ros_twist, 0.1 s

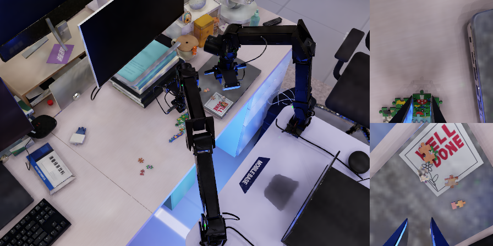R 331 -229 93, 0 0 -100, 63 77 0, 22. L 403 -50 31, 18 -4 -98, -22 -98 0, 19. Camera -120 610 1219, 33 -43 -84, -79 -61 0

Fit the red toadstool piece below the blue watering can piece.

right_twist: {linear: {x: 0.000, y: 0.000, z: 0.000}, angular: {x: 0.00, y: 0.00, z: 0.00}}
right_gripper: {position: 0.022}
left_twist: {linear: {x: -0.004, y: -0.019, z: -0.031}, angular: {x: 0.00, y: 0.00, z: 0.00}}
left_gripper: {position: 0.014}
